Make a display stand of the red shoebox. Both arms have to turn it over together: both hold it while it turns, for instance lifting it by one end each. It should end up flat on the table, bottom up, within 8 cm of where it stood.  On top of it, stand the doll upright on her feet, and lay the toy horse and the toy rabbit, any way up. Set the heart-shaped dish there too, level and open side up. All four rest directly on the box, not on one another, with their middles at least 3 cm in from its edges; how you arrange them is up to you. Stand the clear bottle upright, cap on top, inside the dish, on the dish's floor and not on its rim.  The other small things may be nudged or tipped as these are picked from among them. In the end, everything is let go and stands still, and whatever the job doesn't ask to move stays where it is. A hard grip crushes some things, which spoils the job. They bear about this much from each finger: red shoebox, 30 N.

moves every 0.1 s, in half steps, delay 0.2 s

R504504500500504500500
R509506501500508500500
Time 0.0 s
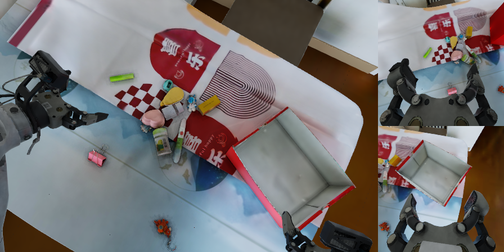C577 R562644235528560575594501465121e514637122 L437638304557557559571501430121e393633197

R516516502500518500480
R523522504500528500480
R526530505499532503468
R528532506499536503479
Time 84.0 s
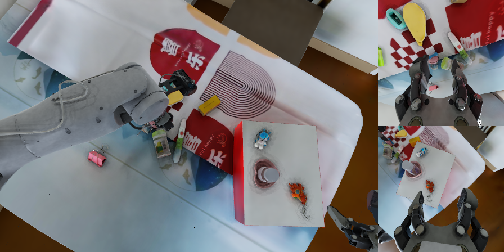C577 R577637244479568570596500529087e575587124 L476673298510599509563501422049e403596255

L474510504e490486508
L478508504e488482509
L482504509
L485504506
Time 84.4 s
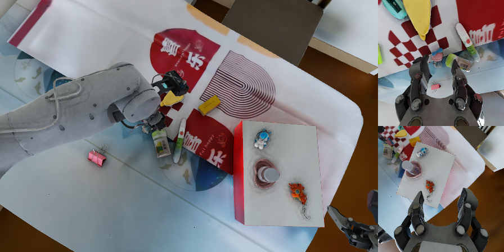C577 R577637244479568570596500529087e575587124 L470676299508599508563501422049e400595256

L487504505499500503500
L483506505
L483506505
L488504503
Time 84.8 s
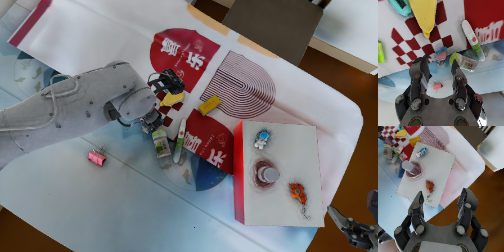C577 R577637244479568570596500529087e575587124 L468676299507599508563501422049e399594256

L492504501e498488505
L496502500e500488506
L494498507
L498500505
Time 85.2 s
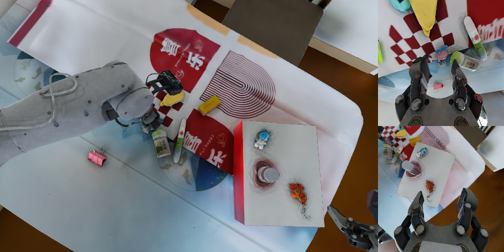C577 R577637244479568570596500529087e575587124 L467677299507600507563501422049e398593257

L497500503
hold
hold
hold
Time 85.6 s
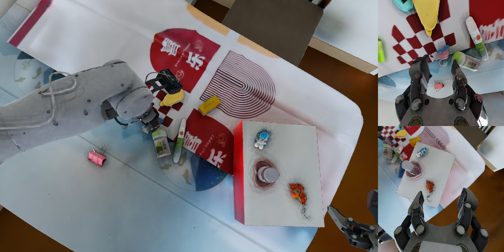C577 R577637244479568570596500529087e575587124 L467677300507600507563502422049e399592257

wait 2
L500510500
L502518499
L503536497499500503496
L506548493
L505546491
L503540492
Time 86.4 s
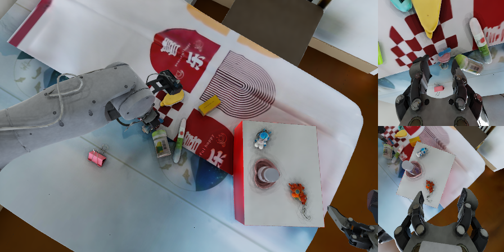C577 R577637244479568570596500529087e575587124 L467682300506600508563502423046e401594256

L502528495
L502520493
L502510495500500500494
L502504495500500500494
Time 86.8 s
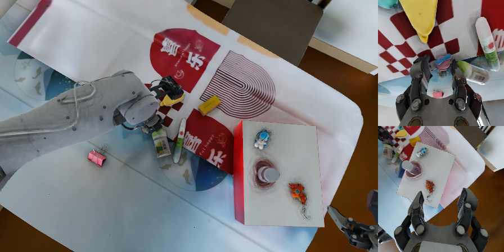C577 R577637244479568570596500529087e575587124 L467688300506600507563502423046e403596255

L501502497500500500489
L501502497500502500489
L501502497500502500489
L501502497500500500489
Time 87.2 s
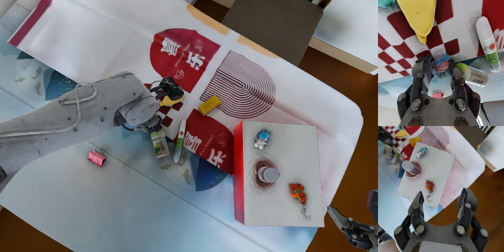C577 R577637244479568570596500529087e575587124 L467688299506600508563502423035e404597255

L501502497500500500494
L501502497500500500494
L501494497499500498494
L499486498499500498504
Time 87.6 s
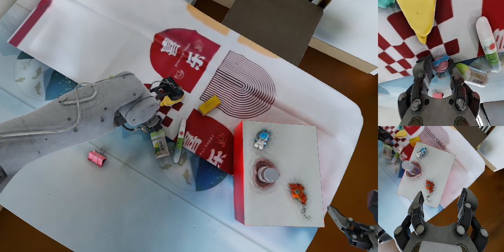C577 R577637244479568570596500529087e575587124 L467688299506600508563502423034e403597255

L501462502
L503444501502500499500
L521428494507500491500
L531424481511500485500
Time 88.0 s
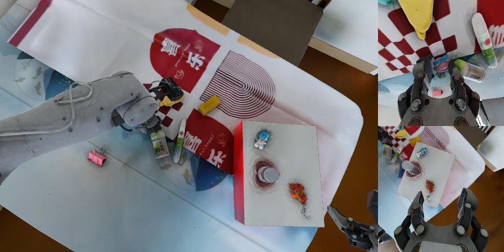C577 R577637244479568570596500529087e575587124 L467684298506600507563502422034e401595255

L549426466515504479500
L562430456519504473500
L567434446521504470500
L566436444522506470500
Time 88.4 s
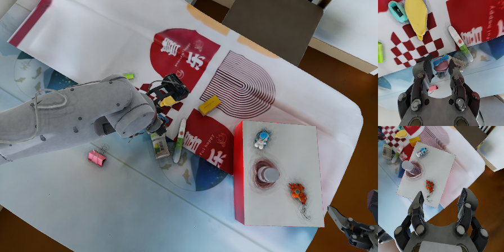C577 R577637244479568570596500529087e575587124 L476670294518597517563502422034e393592256

L566436444522506468500
L566436444520504469500
L566436444521504470500
L568436443522504470500
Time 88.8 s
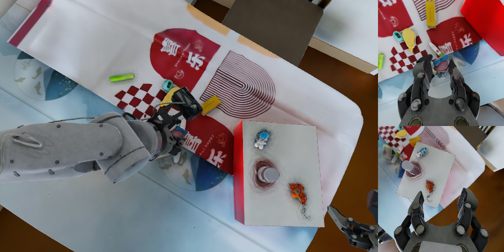C577 R577637244479568570596500529087e575587124 L490656283540586531561500421034e387594254

L571436440522504470500e513540480
L570440438521506470500e520546475
L572442437518506469500
L569442441520504469500
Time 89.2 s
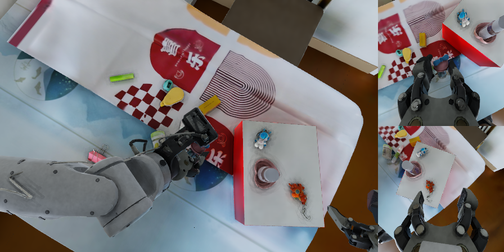C577 R577637244479568570596500529087e575587124 L503643272558569544560501420034e388599252

L565464442519504471500
L560488444516504474500e530562451
L543502457510502483500e523560448
L540516460509502484500
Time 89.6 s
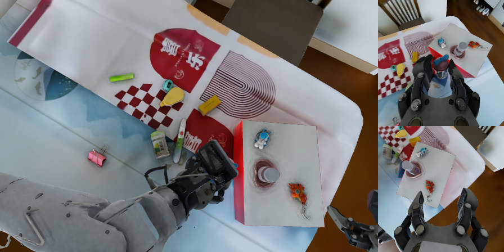C577 R577637244479568570596500529087e575587124 L517633261572546551558501418034e394607247

L548522464513502480500
L548534458512502482500e524556430
L547538456512502482500e525556421
L546540458510500481500
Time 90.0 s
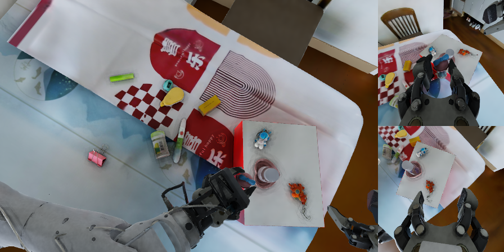C577 R577637244479568570596500529087e575587124 L527635253579530554556501417034e399618236

L545542461510502483500
L542536464511502485500
L533536470508500488500e528526435
L527530476507500491500e524520441
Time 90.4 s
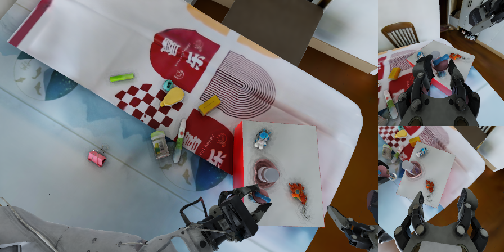C577 R577637244479568570596500529087e575587124 L536641245583513555555501417034e405626223

L519526484503498492500
L512514493
L510512494503500497500
L509512496
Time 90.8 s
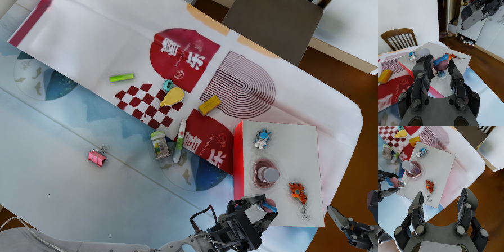C577 R577637244479568570596500529087e575587124 L542646241583504555555501417034e410630213

L509516494501500497500
L509512494
L507512495501500497500
L506508498
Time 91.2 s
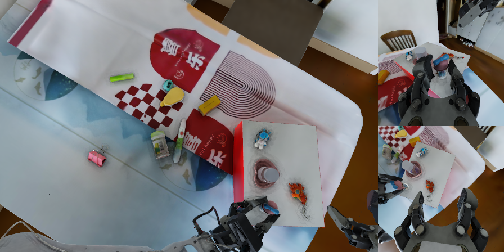C577 R577637244479568570596500529087e575587124 L543649239583501555555502417034e412630211

L503510501
L503508501
L503506501
L503500501
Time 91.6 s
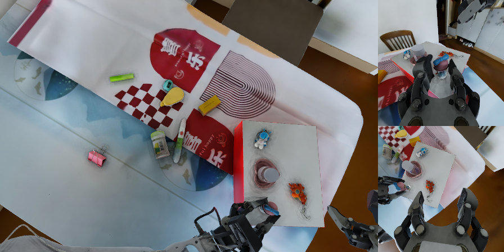C577 R577637244479568570596500529087e575587124 L544651239584500555555502416034e414630210

L501498502
hold
L501498502500500500524
L501498502500500500524
